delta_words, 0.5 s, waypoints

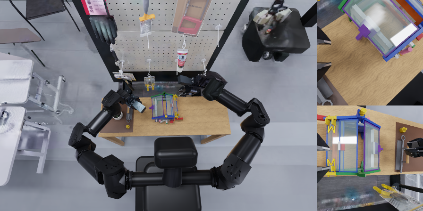R 149 1042 436, -50 87 -3, -5 0 100, 25. L -144 1133 379, 28 96 1, -59 18 -78, 29. Camera 1354, 0 95 32, 100 0 0

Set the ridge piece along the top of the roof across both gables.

R right 0 tipaway 0 open 1 L left 49 down 5 near 1 tipaway 12 cw 30 tipleft 13 open 1
